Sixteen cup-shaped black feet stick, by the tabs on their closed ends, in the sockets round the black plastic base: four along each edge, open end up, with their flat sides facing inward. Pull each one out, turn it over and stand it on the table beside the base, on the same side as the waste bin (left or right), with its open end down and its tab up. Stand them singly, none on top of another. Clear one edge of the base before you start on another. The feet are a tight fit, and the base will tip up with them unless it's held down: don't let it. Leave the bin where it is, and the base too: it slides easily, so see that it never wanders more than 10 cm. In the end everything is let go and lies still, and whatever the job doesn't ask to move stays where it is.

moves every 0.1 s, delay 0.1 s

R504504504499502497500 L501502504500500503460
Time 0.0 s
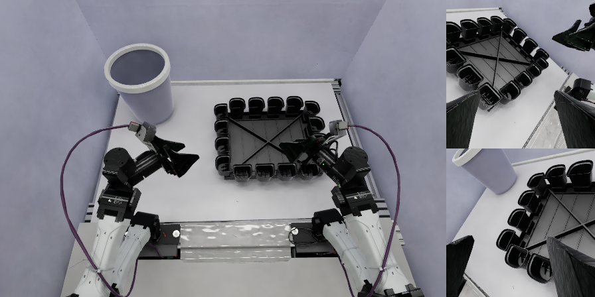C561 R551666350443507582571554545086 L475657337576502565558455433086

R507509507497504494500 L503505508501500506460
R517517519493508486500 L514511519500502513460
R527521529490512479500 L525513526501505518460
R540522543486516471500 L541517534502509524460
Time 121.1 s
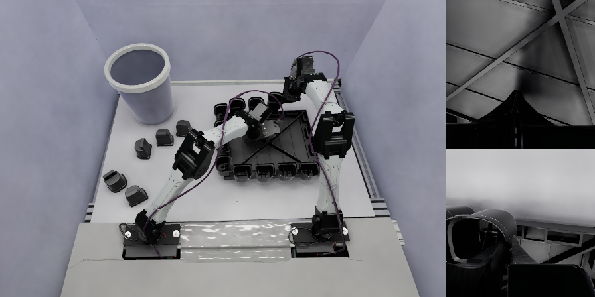C561 R563711437471577556595531506006 L528736393528591531526524407000

R489433512518497507495 L423626405456499533500
R493472506508498504495 L423626405456499533500
R496489504504498503495 L423626405456499533500
R497490504504499502495 L423626405456499533500
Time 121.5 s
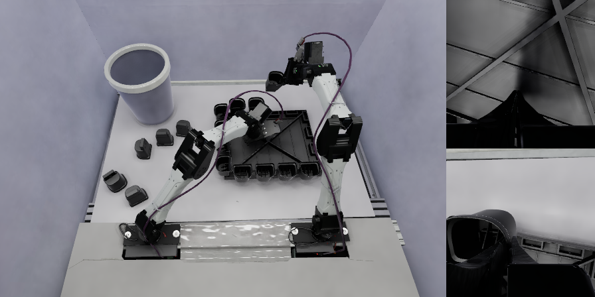C561 R559691441464564568592536515006 L528736393528591531526524407000

R497490504503499501495 L423626405456499533500
R499492503 L423626405456499533500
R500493502 L423626405456499533500
L423626405456499533500
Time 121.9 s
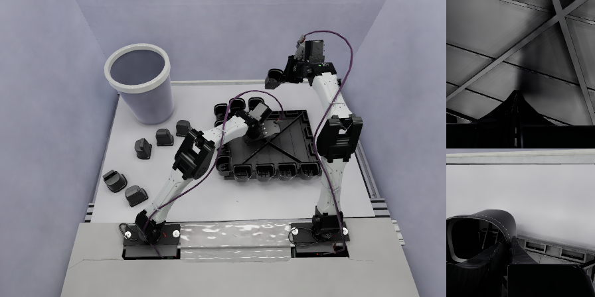C561 R558688442463561570591537517006 L528736393528591531526524407000

R501504499 L423626405456499533500
R500504499 L423626405456499533500
R500504499 L423626405456499533500
R500504499 L423626405456499533500
R501504500 L423626405456499533500
R501504500 L423626405456499533500
R501504500 L423626405456499533500
R501503500 L423626405456499533500
R501503500 L423626405456499533500
R501503500 L423626405456499533500
R501503499 L423626405456499533500
R501504500 L423626405456499533500
R501504500 L423626405456499533500
R500503500 L423626405456499533500
L423626405456499533500
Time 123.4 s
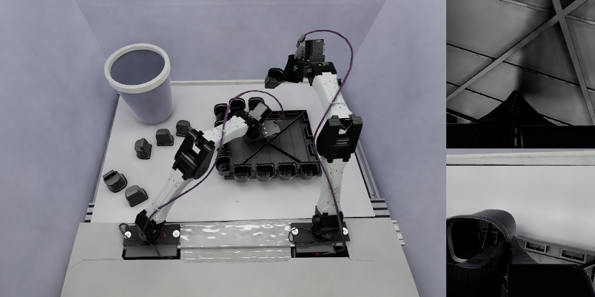C561 R558688442463561570591537517006 L528736393528591531526524407000

L423626405456499533500
L423626405456499533500
L423626405456499533500
R500498499 L428621411458499531500
R500496497499500500495 L432616416461499530500
R492489495499499506495 L448597434469499523500
R484481493498498511495 L463577453477500517500
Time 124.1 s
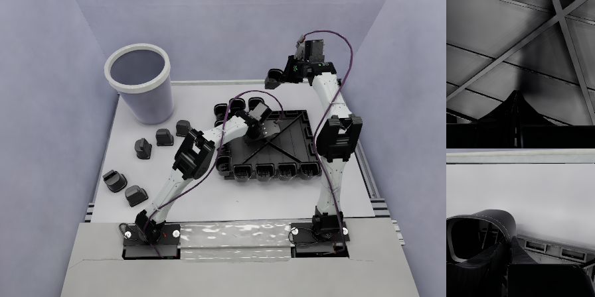C561 R558688442463562569591537516006 L528736393528591531526524407000

R470481486496497518495 L476554469485500511500
R459480479494495523495 L488535484492500506500
R451483472491493526495 L494510492497500502500
R444479466490492527495 L500485500502500499500
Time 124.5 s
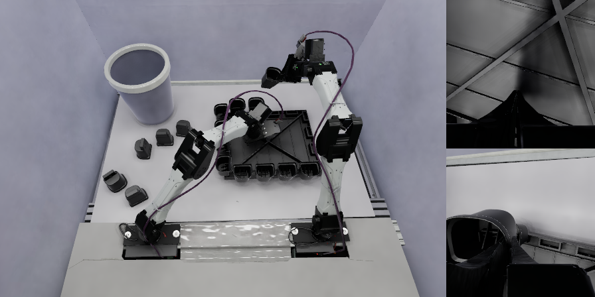C561 R554687440455560566586549513006 L528736393528591531526524407000

R440469463491491528495 L501466500503497493500
R440461462492491528495 L501446500503493488500
R442459462492491528495 L492423498504487478500
R444462461490490527495 L485404498505481468500
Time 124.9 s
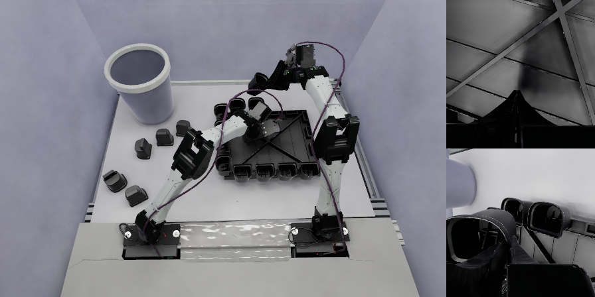C561 R538687431439557554572569508006 L528732392529590533529524407000

R445467461488490526495 L473402495505478461540
R445470460486489525495 L470405497507476455540
R446471458485489524495 L467417495506478452540
R447469457484488523495 L466427491506479451538
